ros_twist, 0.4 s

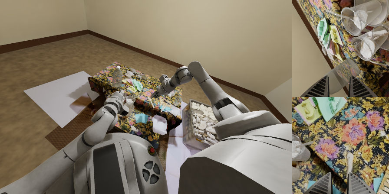R 518 -423 203, 37 10 -92, 0 -99 -11, 26. L 561 -144 251, 84 -37 -40, -9 63 -77, 34. Base. Head -26 48. Camera 46 -1 766, 59 -43 -69, -37 -90 24

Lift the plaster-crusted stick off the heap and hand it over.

right_twist: {linear: {x: -0.052, y: -0.005, z: -0.019}, angular: {x: -0.08, y: 0.14, z: -0.06}}
right_gripper: {position: 0.028}
left_twist: {linear: {x: 0.000, y: 0.000, z: 0.000}, angular: {x: 0.00, y: 0.00, z: 0.00}}
left_gripper: {position: 0.036}
cmd_vel: {linear: {x: 0.000, y: 0.000}, angular: {z: 0.000}}
head: {pan: 0.00, tilt: 0.00}
